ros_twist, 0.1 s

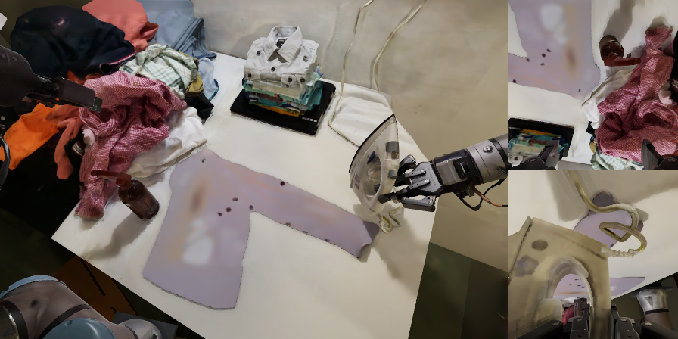R 416 -169 165, -21 84 -49, -98 -19 9, 23. L 371 406 434, 49 0 -87, 3 100 2, 88. Camera 76 -5 762, 51 19 -84, 19 -98 -10

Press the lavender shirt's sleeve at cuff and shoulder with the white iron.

right_twist: {linear: {x: 0.010, y: -0.051, z: -0.118}, angular: {x: 0.04, y: -0.30, z: 0.02}}
right_gripper: {position: 0.000}
left_twist: {linear: {x: 0.000, y: 0.000, z: 0.000}, angular: {x: 0.00, y: 0.00, z: 0.00}}
left_gripper: {position: 0.088}
